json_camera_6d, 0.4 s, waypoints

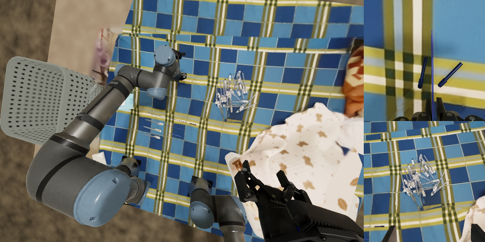R 218 124 326, 24 -53 82, 96 27 -11, 88. L -29 -257 747, 12 -5 99, 99 3 -12, 10. Camera 781, -12 5 -99
{"right": {"position": [0.218, 0.124, 0.326], "rotation": [0.161, -0.806, -0.569, 0.958, 0.266, -0.106], "gripper": 0.088}, "left": {"position": [-0.029, -0.257, 0.747], "rotation": [0.021, -0.998, -0.052, 0.992, 0.027, -0.120], "gripper": 0.010}}

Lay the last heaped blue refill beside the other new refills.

{"right": {"position": [0.218, 0.124, 0.325], "rotation": [0.161, -0.806, -0.569, 0.958, 0.266, -0.106], "gripper": 0.088}, "left": {"position": [-0.026, -0.257, 0.765], "rotation": [0.022, -0.998, -0.051, 0.992, 0.028, -0.120], "gripper": 0.010}}
